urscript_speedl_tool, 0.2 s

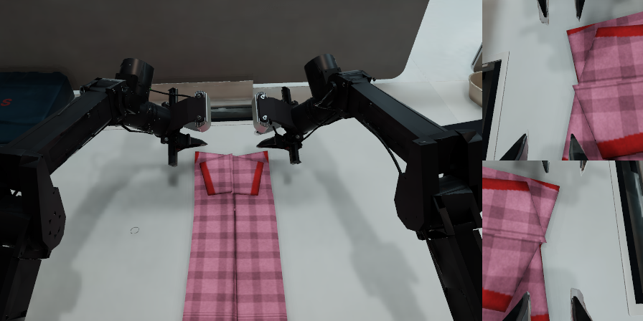R 47 542 611, -71 67 22, -6 -36 93, 31. L -85 537 611, 69 64 33, 5 41 -91, 31. Camera 606, 0 71 71, 100 0 0

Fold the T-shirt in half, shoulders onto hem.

speedl(in_tool([-0.010, 0.008, 0.000, 0.05, 0.01, 0.00]), a=5) # right
rq_move(161) # right
speedl(in_tool([0.001, 0.001, 0.007, -0.03, 0.01, 0.04]), a=5) # left
rq_move(162) # left
